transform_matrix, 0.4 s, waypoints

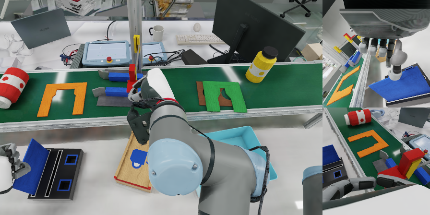R 555 60 373, 40 76 -52, 89 -46 2, 0, tips -24 113 197, -22 128 202, -33 93 138, -54 91 136, -77 93 132. L 380 442 204, 50 5 -87, 4 -100 -3, 18, tips 4 111 195, 7 147 197, 21 107 130, 41 110 127, 63 116 119. Camera 182 11 825, 56 -6 -83, -4 -100 5
right matrix: 0.224 0.889 0.399 0.555 0.466 -0.457 0.758 0.060 0.856 0.016 -0.516 0.373; gripper: 0.000; thumb: -0.024 0.113 0.197; index: -0.022 0.128 0.202; middle: -0.033 0.093 0.138; ring: -0.054 0.091 0.136; little: -0.077 0.093 0.132
left matrix: 0.868 0.042 0.495 0.380 0.023 -0.999 0.045 0.442 0.497 -0.028 -0.867 0.204; gripper: 0.018; thumb: 0.004 0.111 0.195; index: 0.007 0.147 0.197; middle: 0.021 0.107 0.130; ring: 0.041 0.110 0.127; little: 0.063 0.116 0.119

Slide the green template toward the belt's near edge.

right matrix: 0.206 0.935 0.287 0.575 0.680 -0.348 0.645 0.018 0.703 0.062 -0.708 0.353; thumb: -0.024 0.112 0.197; index: -0.022 0.127 0.202
left matrix: 0.868 0.041 0.495 0.380 0.022 -0.999 0.045 0.442 0.496 -0.029 -0.868 0.204; gripper: 0.026; thumb: 0.004 0.111 0.194
